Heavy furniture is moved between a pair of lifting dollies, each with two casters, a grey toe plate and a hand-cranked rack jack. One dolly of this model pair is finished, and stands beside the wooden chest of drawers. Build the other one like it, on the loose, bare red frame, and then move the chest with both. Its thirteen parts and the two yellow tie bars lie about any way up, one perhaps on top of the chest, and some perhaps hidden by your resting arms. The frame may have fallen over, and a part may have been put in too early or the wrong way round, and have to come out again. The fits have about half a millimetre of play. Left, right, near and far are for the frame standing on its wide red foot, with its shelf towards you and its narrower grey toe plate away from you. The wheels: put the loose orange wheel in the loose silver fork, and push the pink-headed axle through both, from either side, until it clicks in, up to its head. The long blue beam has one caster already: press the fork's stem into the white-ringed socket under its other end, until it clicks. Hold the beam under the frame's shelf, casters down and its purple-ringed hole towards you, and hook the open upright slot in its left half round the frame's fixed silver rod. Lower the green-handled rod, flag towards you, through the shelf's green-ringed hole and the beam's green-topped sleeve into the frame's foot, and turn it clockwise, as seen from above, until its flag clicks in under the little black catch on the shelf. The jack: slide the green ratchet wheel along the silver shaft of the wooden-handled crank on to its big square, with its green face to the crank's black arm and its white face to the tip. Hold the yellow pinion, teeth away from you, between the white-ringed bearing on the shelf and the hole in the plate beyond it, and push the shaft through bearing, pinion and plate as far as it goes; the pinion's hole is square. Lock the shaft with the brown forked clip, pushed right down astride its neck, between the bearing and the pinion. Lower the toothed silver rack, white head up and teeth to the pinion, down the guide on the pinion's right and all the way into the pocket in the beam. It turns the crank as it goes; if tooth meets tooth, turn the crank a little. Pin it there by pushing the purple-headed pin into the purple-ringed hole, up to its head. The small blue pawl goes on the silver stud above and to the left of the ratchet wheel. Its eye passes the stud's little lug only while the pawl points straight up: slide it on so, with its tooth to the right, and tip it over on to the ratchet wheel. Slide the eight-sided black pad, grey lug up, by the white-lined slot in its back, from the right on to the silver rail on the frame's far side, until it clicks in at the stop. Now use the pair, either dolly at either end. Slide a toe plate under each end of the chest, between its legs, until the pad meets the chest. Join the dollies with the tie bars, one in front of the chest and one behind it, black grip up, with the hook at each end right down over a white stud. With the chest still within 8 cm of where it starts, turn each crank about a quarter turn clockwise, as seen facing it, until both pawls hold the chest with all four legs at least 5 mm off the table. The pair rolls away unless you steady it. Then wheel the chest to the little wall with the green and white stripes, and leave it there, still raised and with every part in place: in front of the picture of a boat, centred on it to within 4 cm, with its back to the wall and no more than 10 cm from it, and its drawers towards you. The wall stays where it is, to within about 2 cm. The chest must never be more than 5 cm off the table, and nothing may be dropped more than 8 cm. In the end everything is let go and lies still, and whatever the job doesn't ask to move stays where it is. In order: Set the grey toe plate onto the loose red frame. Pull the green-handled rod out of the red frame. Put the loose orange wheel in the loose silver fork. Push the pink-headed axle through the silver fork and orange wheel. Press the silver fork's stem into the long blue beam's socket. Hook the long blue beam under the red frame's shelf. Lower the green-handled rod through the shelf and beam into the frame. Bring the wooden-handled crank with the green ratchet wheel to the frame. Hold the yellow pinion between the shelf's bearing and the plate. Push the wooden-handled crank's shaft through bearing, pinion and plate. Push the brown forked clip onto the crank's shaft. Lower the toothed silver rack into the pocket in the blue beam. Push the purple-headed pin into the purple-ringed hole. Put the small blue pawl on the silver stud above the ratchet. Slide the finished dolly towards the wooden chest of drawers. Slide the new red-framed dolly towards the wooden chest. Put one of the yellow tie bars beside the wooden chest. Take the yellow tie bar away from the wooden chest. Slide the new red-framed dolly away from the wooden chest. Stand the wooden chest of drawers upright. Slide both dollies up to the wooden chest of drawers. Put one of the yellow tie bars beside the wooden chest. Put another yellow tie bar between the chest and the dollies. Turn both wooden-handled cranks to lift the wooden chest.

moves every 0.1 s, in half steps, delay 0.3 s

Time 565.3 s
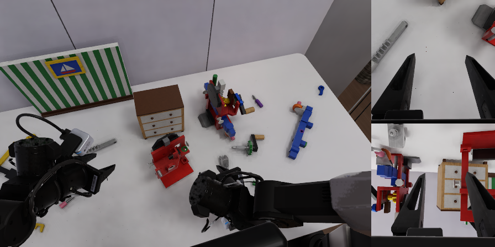C558 R520652306478572566406502467044 L451641306530570565592497461055

R566532536490520499500 L448524491498474501500
R543520523494512500500 L467516492498482501500
R521508508 L459520490496478501500
L445526490496470501500
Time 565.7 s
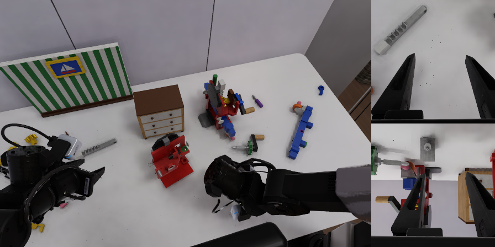C558 R529657312484575564403500476044 L443645305520572567597497474055

L451526490496476501500
L451528490496476501500
L438530490496468501500
L450526492496474501500
